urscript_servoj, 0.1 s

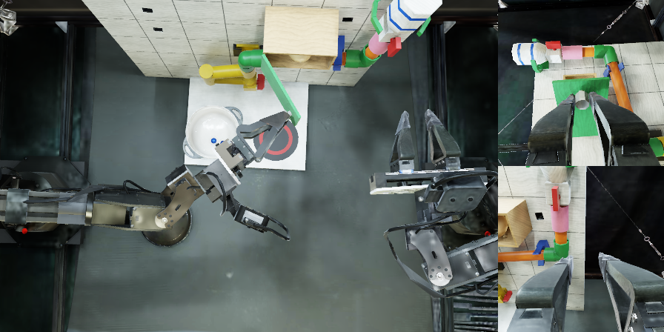R joints 23 -22 35 -80 108 106, 122 -237 358, 100 5 -8, 6 -100 2, 25. L joints -3 1 22 -66 -45 148, 122 -40 345, 59 -81 0, 0 0 -100, 14. Camera -2 0 949, 9 1 -100, 1 -100 -1
servoj([0.3932, -0.3798, 0.6185, -1.3960, 1.8919, 1.8530]) # right
rq_move(161) # right
servoj([-0.0466, 0.0112, 0.3821, -1.1453, -0.7834, 2.5830]) # left
rq_move(203) # left

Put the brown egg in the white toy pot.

servoj([0.3680, -0.3056, 0.5652, -1.4018, 1.8747, 1.8759]) # right
rq_move(45) # right
servoj([-0.0408, -0.1118, 0.5255, -1.0902, -0.7671, 2.5257]) # left
rq_move(229) # left
